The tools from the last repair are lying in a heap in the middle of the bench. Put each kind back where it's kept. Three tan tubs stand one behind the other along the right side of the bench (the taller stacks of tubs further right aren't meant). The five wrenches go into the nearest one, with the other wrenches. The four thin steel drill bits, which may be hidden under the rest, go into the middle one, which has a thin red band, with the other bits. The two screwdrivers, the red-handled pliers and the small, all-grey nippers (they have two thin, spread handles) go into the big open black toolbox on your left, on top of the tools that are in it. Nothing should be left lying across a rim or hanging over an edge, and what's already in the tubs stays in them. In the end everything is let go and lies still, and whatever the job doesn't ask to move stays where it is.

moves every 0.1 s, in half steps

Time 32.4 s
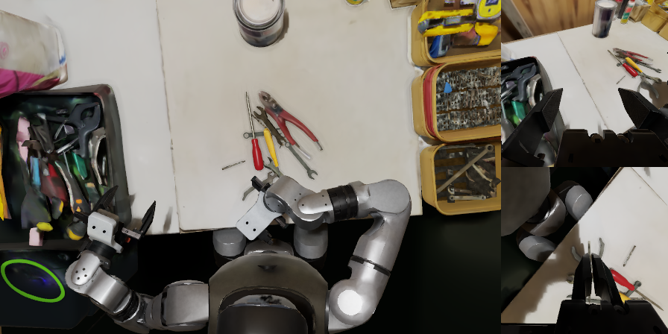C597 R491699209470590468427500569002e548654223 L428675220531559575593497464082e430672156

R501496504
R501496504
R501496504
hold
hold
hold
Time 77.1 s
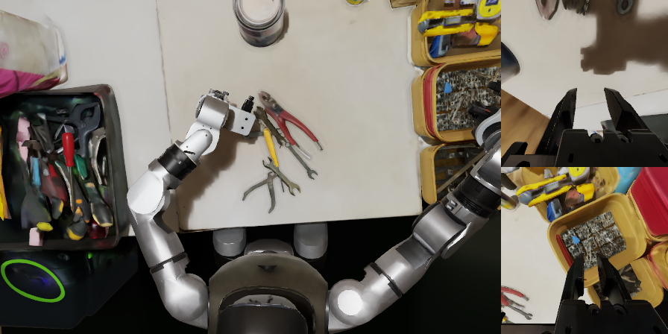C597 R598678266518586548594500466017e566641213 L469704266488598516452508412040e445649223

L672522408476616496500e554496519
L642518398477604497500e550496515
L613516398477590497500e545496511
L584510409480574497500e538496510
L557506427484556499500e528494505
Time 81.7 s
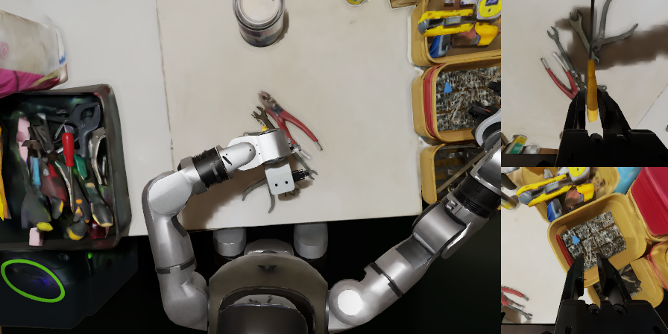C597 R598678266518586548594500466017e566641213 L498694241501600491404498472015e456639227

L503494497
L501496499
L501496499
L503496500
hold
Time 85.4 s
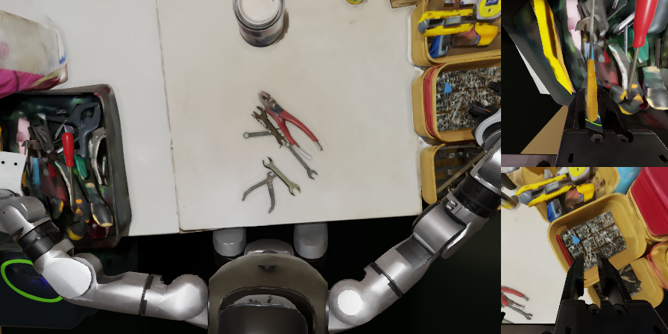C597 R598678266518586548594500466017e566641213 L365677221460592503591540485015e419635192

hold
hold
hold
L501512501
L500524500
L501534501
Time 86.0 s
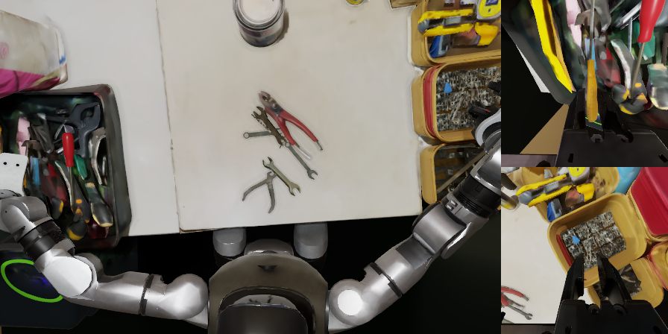C597 R598678266518586548594500466017e566641213 L364680220459591500590541485015e419636193

L504536507
L504534507
L504534507
L503534506
L503534508
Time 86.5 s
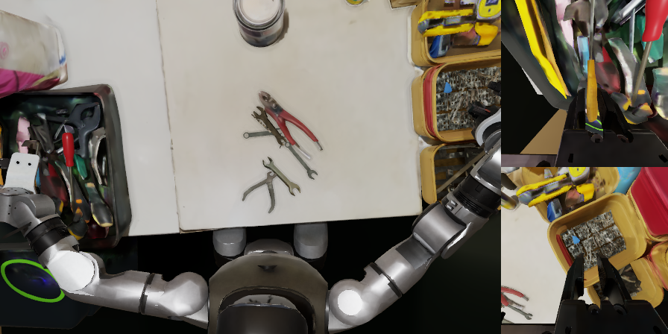C597 R598678266518586548594500466017e566641213 L364687219459591500590540484015e418638193

L503532508
L500530506
L500522503
L501522504
L500524503
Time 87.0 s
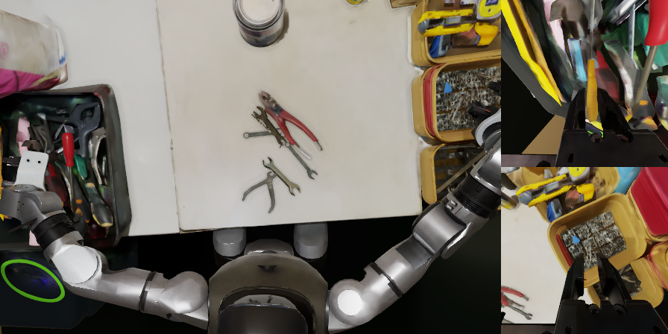C597 R598678266518586548594500466017e566641213 L364693220460591500590540483015e418641194

L500522503
L500510503
hold
L499498501503498500515
L499498501503498500515
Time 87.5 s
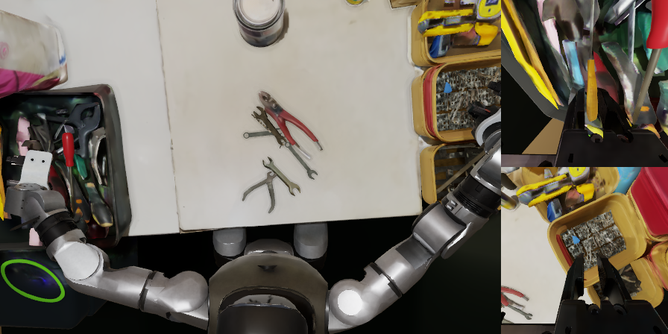C597 R598678266518586548594500466017e566641213 L364696220460592501590540484021e418642194

L499498501503498500512
hold
hold
hold
hold
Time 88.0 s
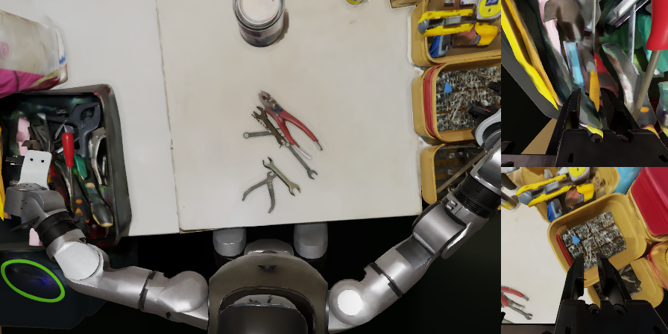C597 R598678266518586548594500466017e566641213 L364696221460592502590540484028e418642194

L499476499
L499452499
L518432501
L531426497493500501500
L547422498493500501520
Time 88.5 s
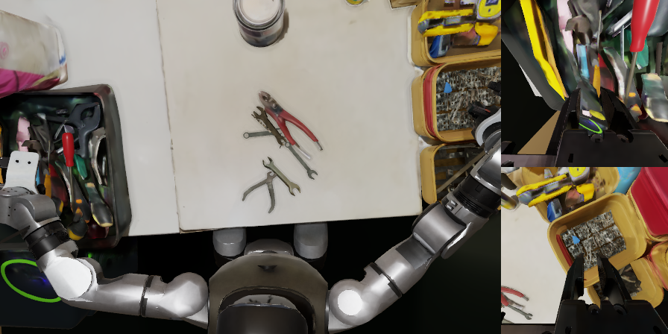C597 R598678266518586548594500466017e566641213 L368683222461592504591540487032e418636191

L552422501493502501520
L534448500494502503511
L516476501496502504500
L506496503
L503498506
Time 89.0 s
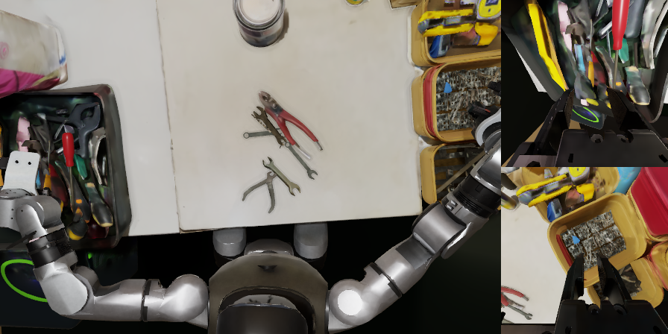C597 R598678266518586548594500466017e566641213 L373675221460592501591540487047e418632187

L501498504
L501498504
L501500504
hold
hold
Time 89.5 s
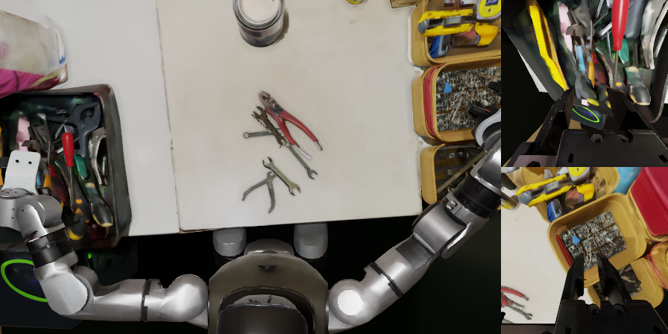C597 R598678266518586548594500466017e566641213 L373675222460591502590540486047e418632187

hold
L504502510499506499500e501502504
L516510527496518499500e500506511
L533522555490538499500e502510521
L557534584486558497500e505514532
L586544607482578496500e508518544
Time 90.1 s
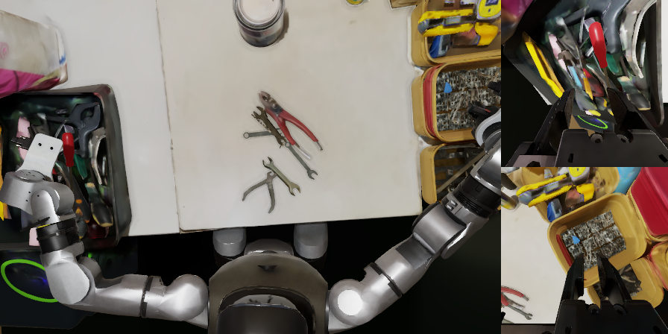C597 R598678266518586548594500466017e566641213 L378679230461592505586538467047e419634191

L614554615477594495500e512522551
L648566617474610495500e516526558
L682568611473624493500e525528563
L712568593472634495500e532528565
L733566565472642495500e540528567
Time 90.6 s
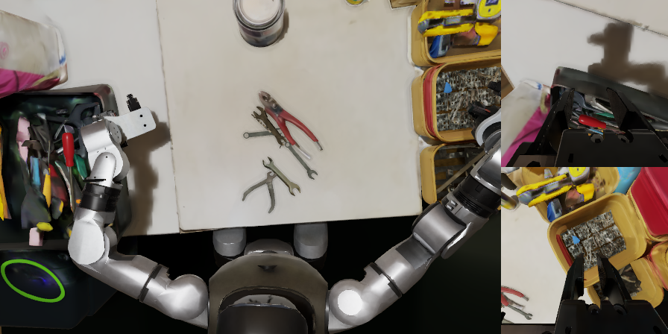C597 R598678266518586548594500466017e566641213 L412694255475596513532521407047e423640204

L746562531472650495500e547528566
L742552490473650496500e553526560
L733542457477652497500e559526555
L713532426480650500500e561522549
L691522405483646500500e566520545
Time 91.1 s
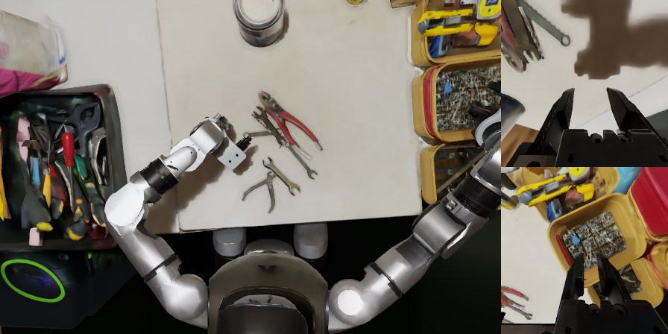C597 R598678266518586548594500466017e566641213 L469708251495599509421502439047e436648218

L659514392486640500500e567516537
L623508388490628502500e561514529
L594504393494616503500e558510523
L571502402497602503500e554508519
L549500419497584503500e545506514
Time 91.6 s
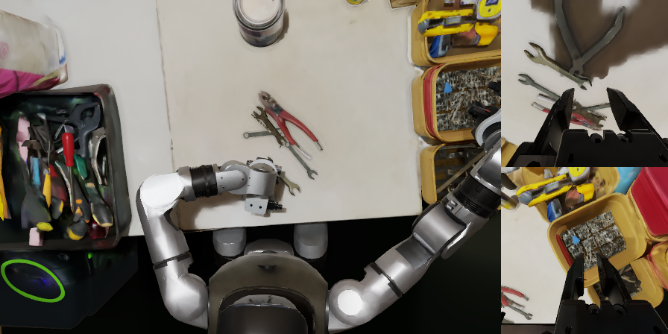C597 R598678266518586548594500466017e566641213 L494710228501600503403500523047e449652224

L530498437497564503500e534504508
L517496463499542501500e523500505
L508496480499522501500e511498503
L504496490500510500500
L501496493
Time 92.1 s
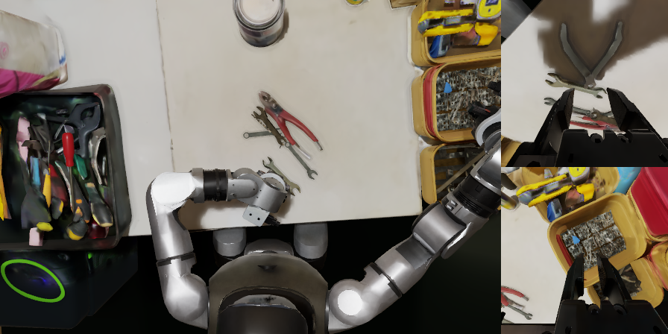C597 R598678266518586548594500466017e566641213 L497710223501600503410499545047e453652225

L501496496
L501496496
L503496494
L501496496
L501496496
L501498496
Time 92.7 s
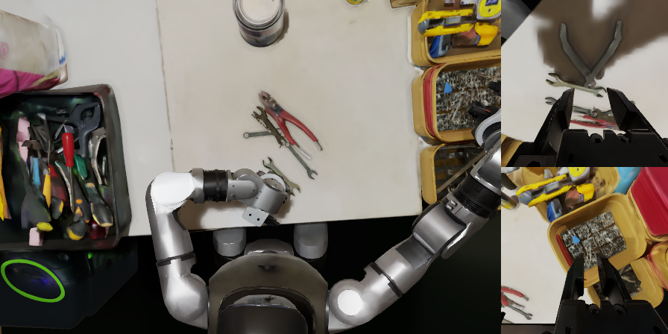C597 R598678266518586548594500466017e566641213 L497710223501600503411499546047e453652225

L501500496
hold
hold
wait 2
L497512500499498501488
L496524501499498501488
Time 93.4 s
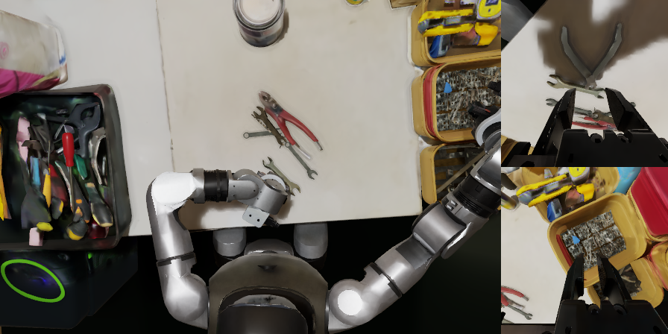C597 R598678266518586548594500466017e566641213 L497711222500600502411499545040e453653225

L496532504499496501492
L497524506
L499524504
L499528504
L499532504e507506499
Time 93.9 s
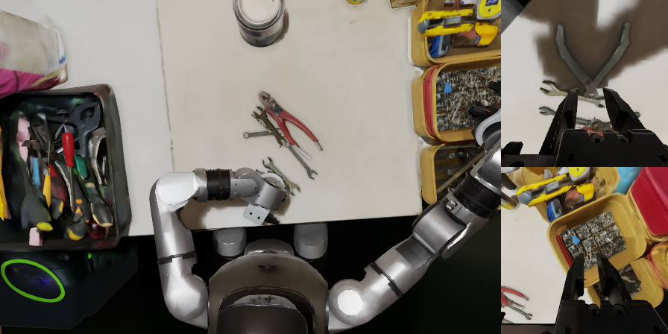C597 R598678266518586548594500466017e566641213 L496716222500600501410499544035e454655225

L500528506e506504500
L499524504
L499516507
L499510504
L499510504503498500465
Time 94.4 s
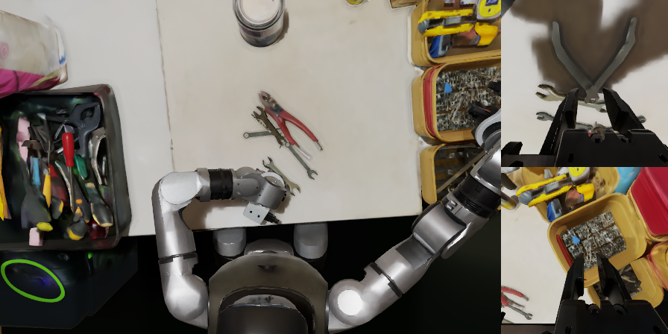C597 R598678266518586548594500466017e566641213 L497719222500600501411499545028e455656225

L499510504503498500465
L494508503501498501479
L496508501501498501482
L494508500501498501482
L496508501501498501483
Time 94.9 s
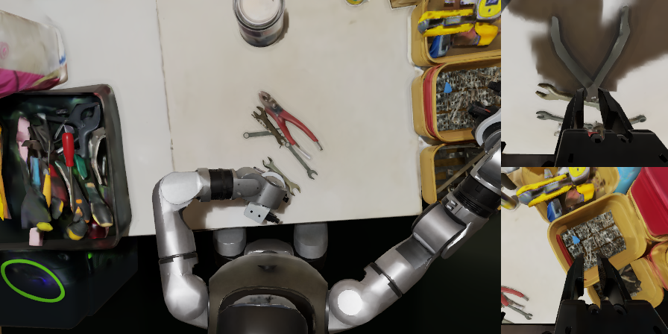C597 R598678266518586548594500466017e566641213 L497719222500600502411499545018e455655225

L496488501
L496468501
L497430500
L503402500
L504388499
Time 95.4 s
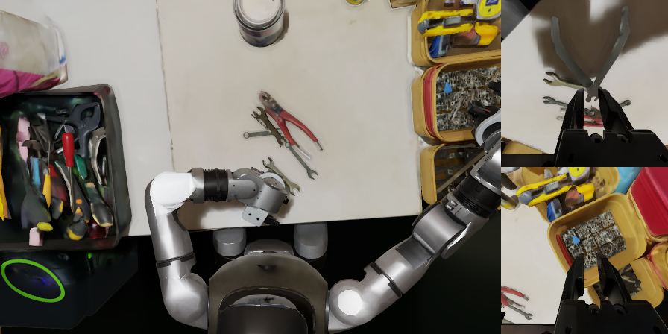C597 R598678266518586548594500466017e566641213 L496707223499600504410497544018e453649226

L504386493
L504426493e497436500
L503466494e500460500
L500496494
L500502497
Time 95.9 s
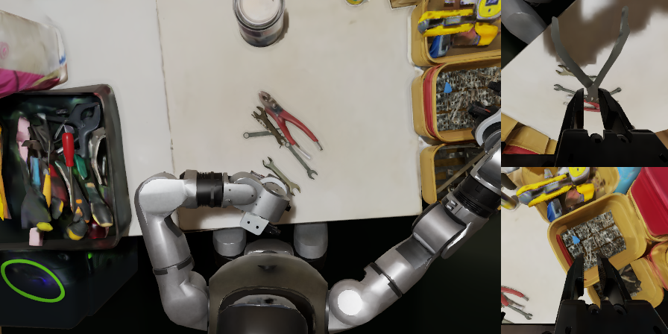C597 R598678266518586548594500466017e566641213 L497695222499600503411498545018e453639226

L499500501
L500500503
hold
hold
hold
L500500506499494499490e497500500
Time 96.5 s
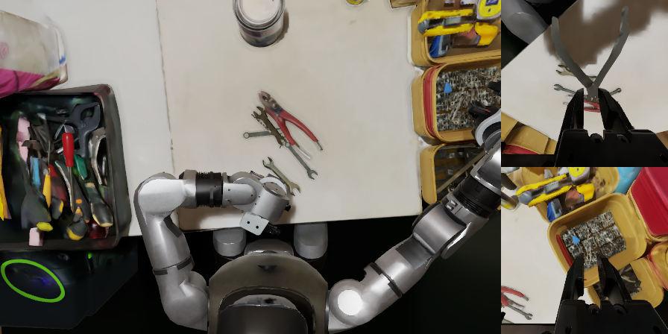C597 R598678266518586548594500466017e566641213 L496695222499600503410498545018e453639226

L499500518499480496490e491500497
L495498537497458494490e482500496
L486498560494432492490e473502493
L477496584494410489490e466502489
L460494606494390486490e459500485
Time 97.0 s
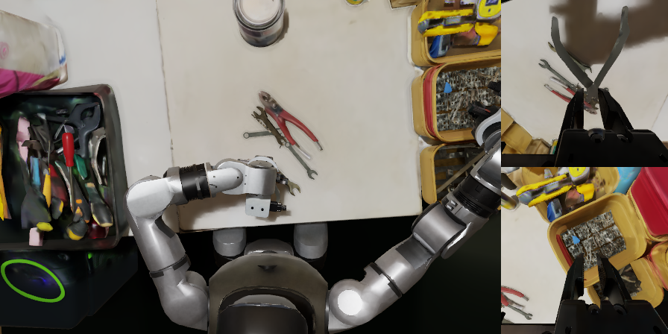C597 R598678266518586548594500466017e566641213 L493695234504600500400504502018e447639224

L439490622497374483490e455498481
L404488635498360482490e449498475
L366486637501348482490e447498471
L326484629505340483490e447496465
L290480608508334486490e449494461
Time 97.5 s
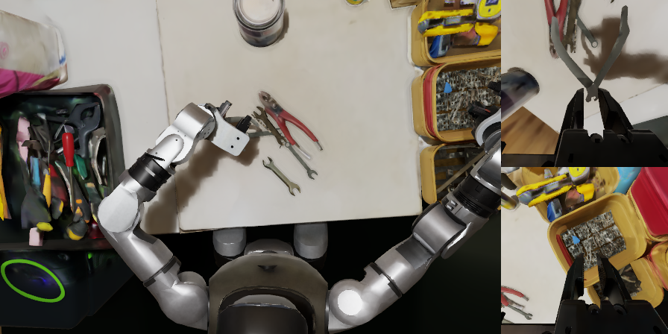C597 R598678266518586548594500466017e566641213 L465693261510599510455514412018e435638218

L260476576510332487490e451494458
L243476534511334489490e454494455
L234472489513336490490e457492452
L248470446513344493490e463492452
L264470409511350494490e467490451
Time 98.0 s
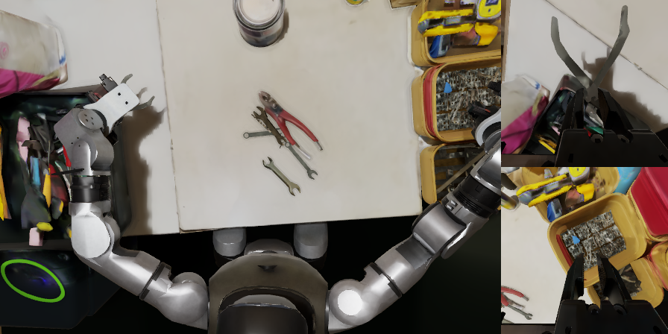C597 R598678266518586548594500466017e566641213 L415688263496597523560521423018e426637209

L295472383510362496490e473492454
L329474369510376496490e476490456
L366480368508392497490e481492459
L400482382506412497490e487492468
L431490405503432497490e491496477
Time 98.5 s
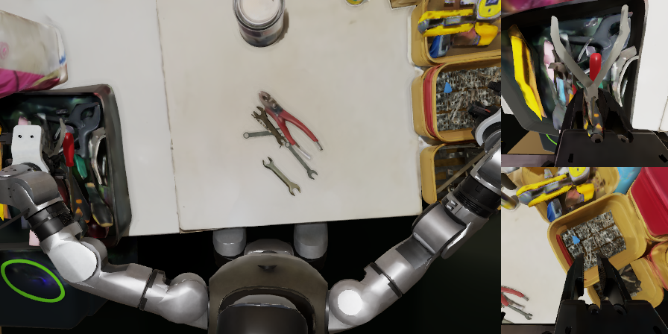C597 R598678266518586548594500466017e566641213 L379682237479596519598520505018e421635199

L458494437501458499490e494498486
L477498461499478501490e496498490
L488500480497492503490
L493500487
L493500490
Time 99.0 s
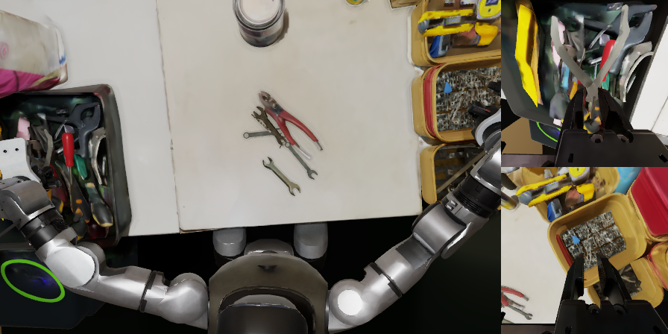C597 R598678266518586548594500466017e566641213 L376682232478596517597519518018e420634197

L491500489
L491500489
L494500492
L496500493
L496500496
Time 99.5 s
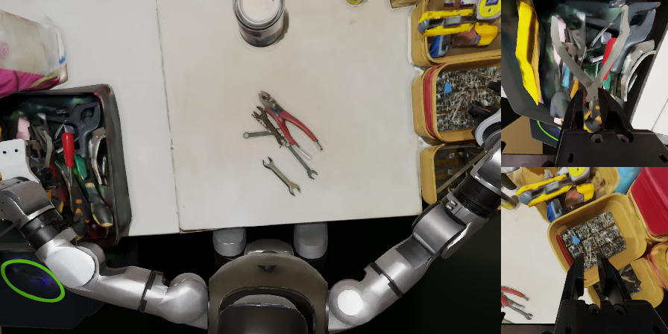C597 R598678266518586548594500466017e566641213 L376682231477596516596520518018e420634197

L496500496
hold
hold
hold
L501514501
L501524501
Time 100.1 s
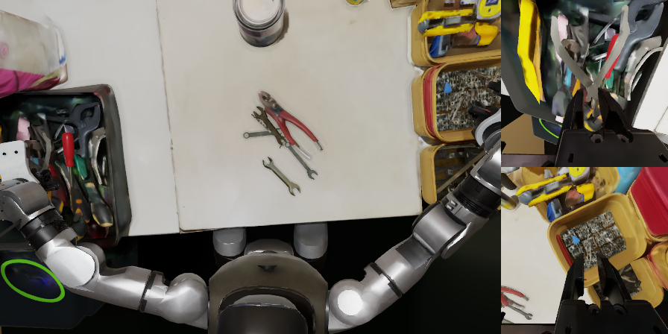C597 R598678266518586548594500466017e566641213 L374683229475596514596522518018e420635197

L504532504
L507532510504500496490
L507522513504500496490
L504520510506500497490
L501524507
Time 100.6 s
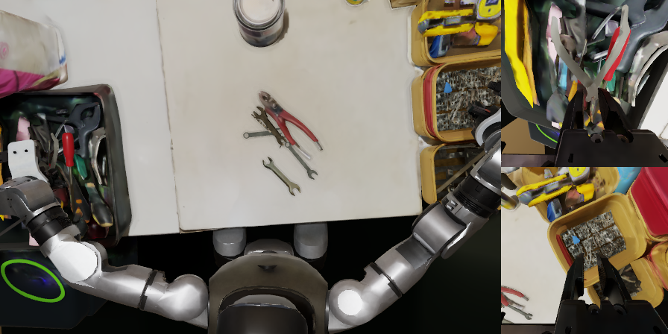C597 R598678266518586548594500466017e566641213 L375689229476596513596522518018e420637198

L503524506
L503520508
L504520510
L504514507
L504506507
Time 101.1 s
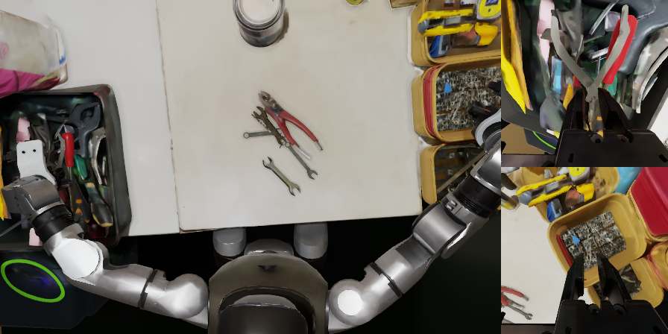C597 R598678266518586548594500466017e566641213 L375694229476596514596521517018e420639198

L503500506504498499515
L501498504503498497515
L500498503503498497512
hold
hold
